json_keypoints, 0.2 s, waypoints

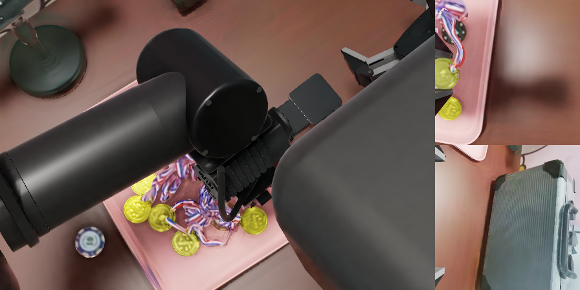R 260 -224 148, 80 15 -58, 17 -99 -1, 107. L 207 11 59, -1 0 -100, -100 -3 1, 35. Camera 132 101 946, 14 -11 -98, -60 -80 0
{"right": {"points": [163.8, -241.5, 217.2, 249.7, -161.6, 149.0, 271.0, -286.4, 147.2]}, "left": {"points": [208.0, 10.4, 179.1, 179.6, 9.7, 59.2, 235.0, 11.6, 58.9]}}

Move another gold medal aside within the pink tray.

{"left": {"points": [210.6, 9.5, 180.7, 186.9, 8.8, 60.8, 234.1, 10.5, 60.7]}}
